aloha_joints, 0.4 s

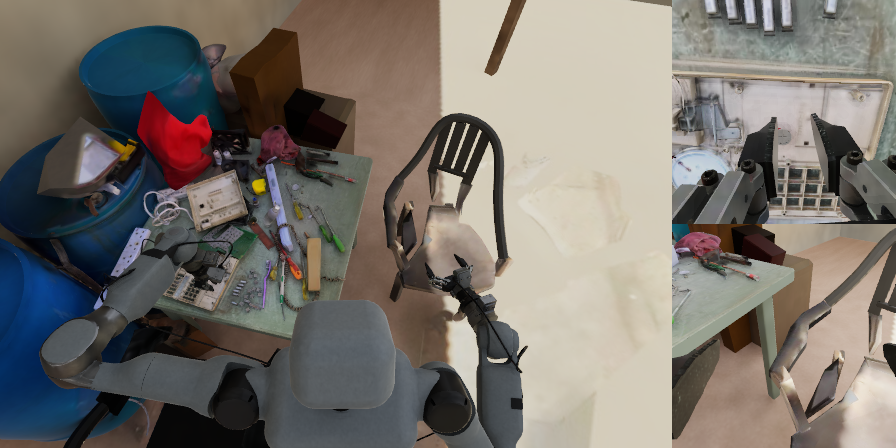R joints -101 61 72 134 40 -30 -27, 420 -313 181, 92 30 -27, 31 -95 2, 100. L joints 101 14 -55 -101 -12 6 73, 376 451 46, 0 1 -100, -99 16 0, 22. Camera -97 -3 1207, 53 2 -85, 1 -100 -1
[1.762, 0.247, -0.961, -1.755, -0.205, 0.111, 1.272, 0.22, -1.754, 1.070, 1.255, 2.334, 0.695, -0.530, -0.466, 1.00]

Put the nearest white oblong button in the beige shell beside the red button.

[1.658, 0.233, -0.880, -1.893, -0.184, 0.126, 1.278, 0.23, -1.754, 1.070, 1.255, 2.334, 0.695, -0.530, -0.466, 1.00]
